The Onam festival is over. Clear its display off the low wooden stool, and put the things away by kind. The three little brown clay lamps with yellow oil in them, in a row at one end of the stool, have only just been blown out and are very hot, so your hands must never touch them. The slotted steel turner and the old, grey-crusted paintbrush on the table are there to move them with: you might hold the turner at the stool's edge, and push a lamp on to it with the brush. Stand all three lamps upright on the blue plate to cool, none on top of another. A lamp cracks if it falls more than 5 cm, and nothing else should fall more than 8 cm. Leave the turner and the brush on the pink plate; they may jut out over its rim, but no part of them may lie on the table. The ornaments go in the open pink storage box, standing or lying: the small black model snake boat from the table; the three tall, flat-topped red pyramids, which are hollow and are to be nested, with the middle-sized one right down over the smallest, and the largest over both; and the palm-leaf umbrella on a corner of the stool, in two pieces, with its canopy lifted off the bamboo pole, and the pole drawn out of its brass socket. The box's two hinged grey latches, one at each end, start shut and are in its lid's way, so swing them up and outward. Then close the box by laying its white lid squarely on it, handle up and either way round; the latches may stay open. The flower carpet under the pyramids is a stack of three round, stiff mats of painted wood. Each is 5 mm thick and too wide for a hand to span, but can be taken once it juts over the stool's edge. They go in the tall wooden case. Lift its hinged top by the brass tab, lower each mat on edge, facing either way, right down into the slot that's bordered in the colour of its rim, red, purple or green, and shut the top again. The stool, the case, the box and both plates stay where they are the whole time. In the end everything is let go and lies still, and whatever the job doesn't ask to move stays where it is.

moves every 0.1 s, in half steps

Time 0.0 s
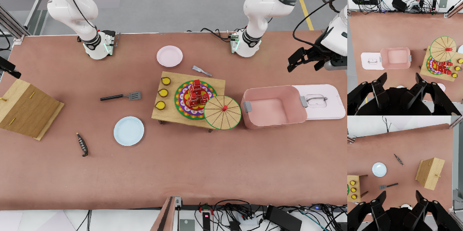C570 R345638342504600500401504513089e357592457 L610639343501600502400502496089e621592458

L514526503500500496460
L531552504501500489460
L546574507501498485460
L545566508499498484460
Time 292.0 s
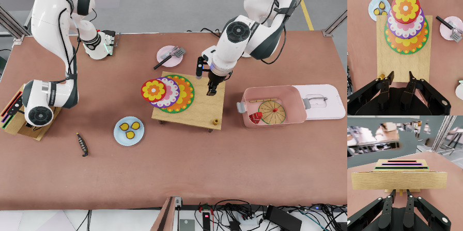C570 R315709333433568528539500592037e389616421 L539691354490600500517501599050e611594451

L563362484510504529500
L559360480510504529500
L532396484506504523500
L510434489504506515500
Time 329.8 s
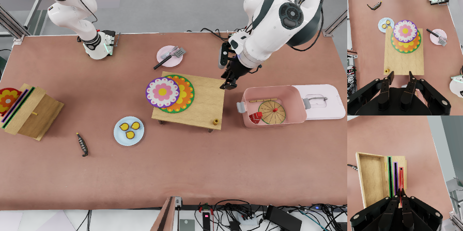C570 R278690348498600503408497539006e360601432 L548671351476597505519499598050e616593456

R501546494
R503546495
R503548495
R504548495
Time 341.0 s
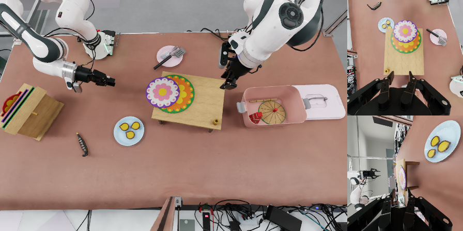C570 R416702373594531485469595507041e302614463 L548671351476597505519499598050e616593456

R554518499495506469500e435592424
R557522497497506470500
R557522488495508469500
R561530481494510466500
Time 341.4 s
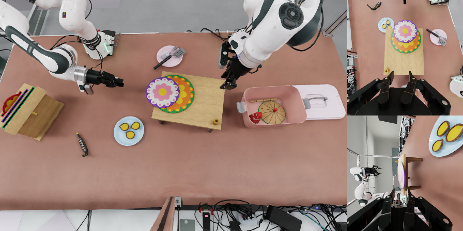C570 R426711377597520486481598502041e294628449 L548671351476597505519499598050e616593456

R549518477497510470500
R559516471499510470500
R566512465498510472500
R569514463499510475500
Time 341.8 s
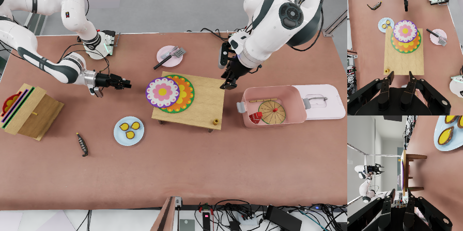C570 R433717379599510486490599500041e290642438 L548671351476597505519499598050e616593456

R556508463501510480500
R553500459502512483500
R546492456502512487500
R540486455503512490500e509568464
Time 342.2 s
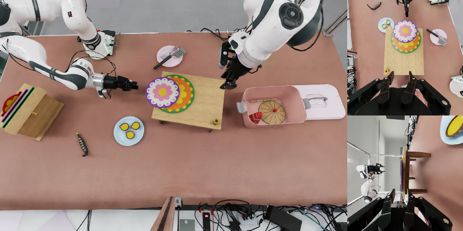C570 R443720378599503486497600499041e290657429 L548671351476597505519499598050e616593456

R536486458504510493500e511554468
R531488459503510495500
R526490461503508495500
R520486463503510495500
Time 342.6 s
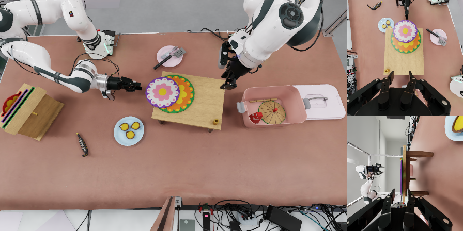C570 R448720377599502486497600499041e292661424 L548671351476597505519499598050e616593456

R518486462503510495500
R518486464503510495500e511520483
R518484464503510495500e511516481
R513484464503508495500
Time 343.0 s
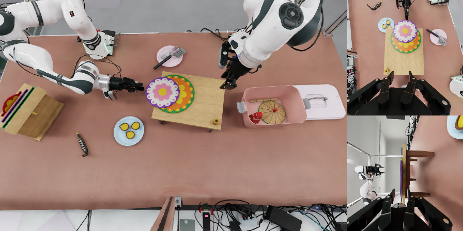C570 R451721376599502485498600499041e294663422 L548671351476597505519499598050e616593456

R508484466503508495500
R502482468503508495500
R498482468503508495500
R496482467503510495500
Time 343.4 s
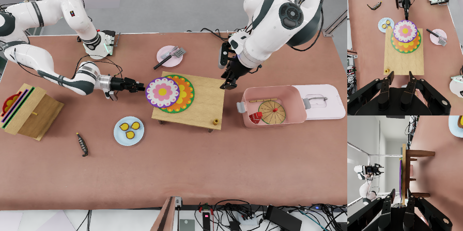C570 R452721376599502485498600499041e295663420 L548671351476597505519499598050e616593456

R496482467503510495500
R498482472501508494500
R500482482500504496500
R501486489
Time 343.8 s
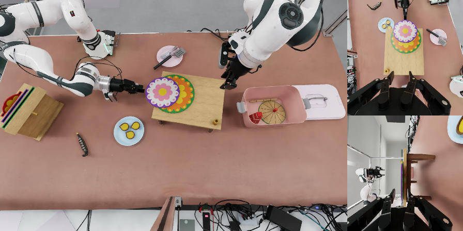C570 R451720373598501482499600500041e295663420 L548671351476597505519499598050e616593456

R500492496
R500496500
hold
hold
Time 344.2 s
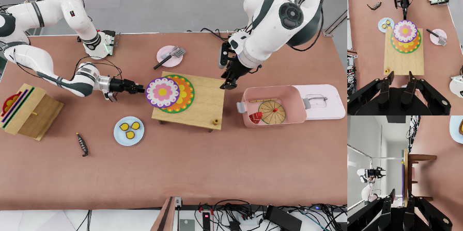C570 R452718372598500482500600500041e295664420 L548671351476597505519499598050e616593456

hold
R496500503
R496500503
hold
R498500504
R500500504
R500500504
R500500504
R500500504
R500500504
R500500504
R500500504
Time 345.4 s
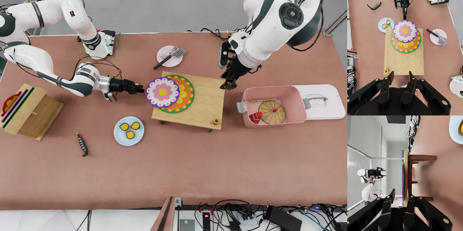C570 R451718372598500482500600500041e295664421 L548671351476597505519499598050e616593456

R500502504
hold
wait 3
R514502498
R527502495
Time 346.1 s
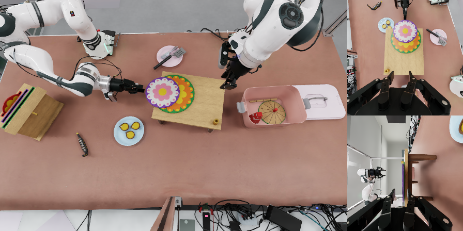C570 R451718372598500482500600500041e295664420 L548671351476597505519499598050e616593456

R537502493
R536502491e527504467
R538506485e532502462
R535508479
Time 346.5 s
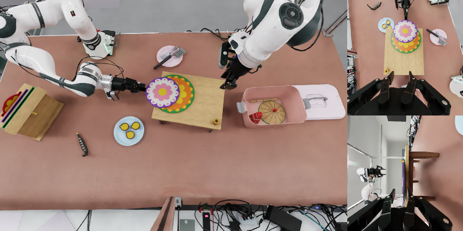C570 R455718374598500483500600500041e297664418 L548671351476597505519499598050e616593456

R533508478
R531506477
R531506477e532494467
R531506477e534492467
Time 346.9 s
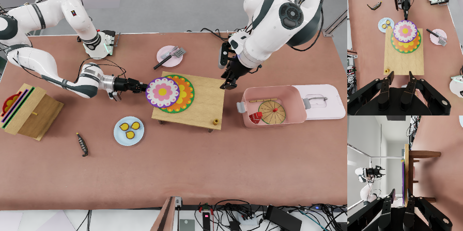C570 R458718373599500483500600500041e299664416 L548671351476597505519499598050e616593456

R527504477
R521504479
R514506480
R510504480
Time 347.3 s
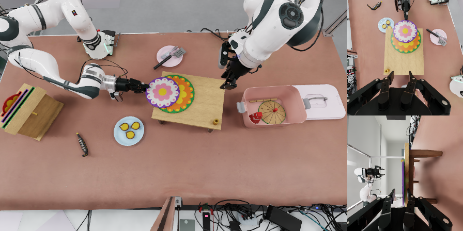C570 R460718373599500483500600501041e301664413 L548671351476597505519499598050e616593456

R509504482
R509504482
R510506485
R507506490
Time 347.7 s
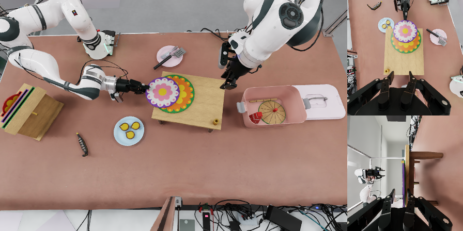C570 R461718371598500482500600500041e302664413 L548671351476597505519499598050e616593456

R504506495
R500506500
R496504503
R495502502
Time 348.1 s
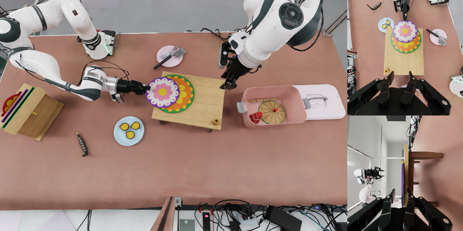C570 R462719370598500482500600500041e303664412 L548671351476597505519499598050e616593456

R495500502
R495498502
R496498503
R496498503
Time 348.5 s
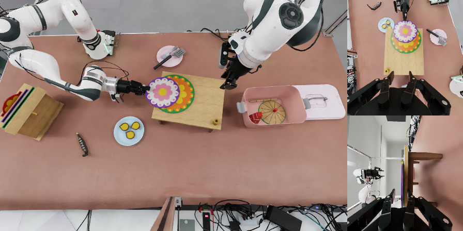C570 R461719370598500482500600500041e303664412 L548671351476597505519499598050e616593456

R498498504
R499498506
R499498506
R499498506
R499498506
R498498504
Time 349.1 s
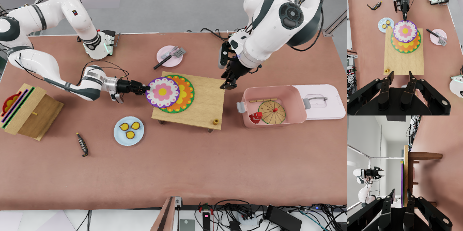C570 R461719370598501482499600500041e303663412 L548671351476597505519499598050e616593456

hold
hold
hold
hold
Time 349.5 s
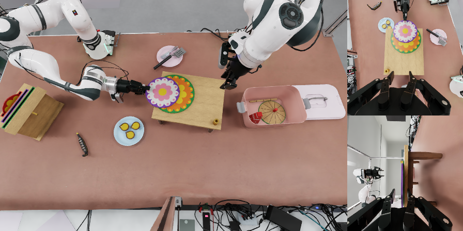C570 R461719370598501482499600500041e303663412 L548671351476597505519499598050e616593456

hold
hold
hold
hold
R502498501500500500460
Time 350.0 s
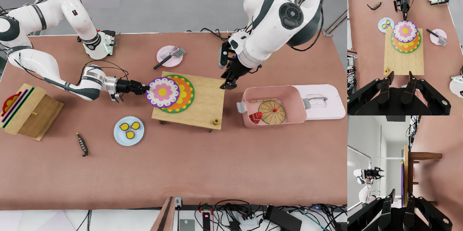C570 R461719370598500482500600500040e303663412 L548671351476597505519499598050e616593456

R502498501500500500460
R502498501500500500461
R502498501500500500476
R503498499500500500491
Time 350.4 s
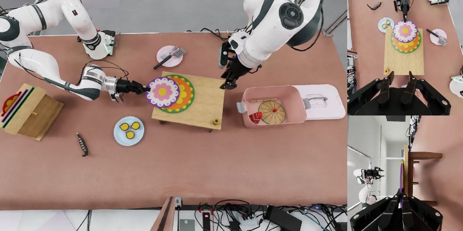C570 R461719371598500482500600500006e303663412 L548671351476597505519499598050e616593456

R503498499500500500494
R503498499500500500494
R503498499500500500494
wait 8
R493480501
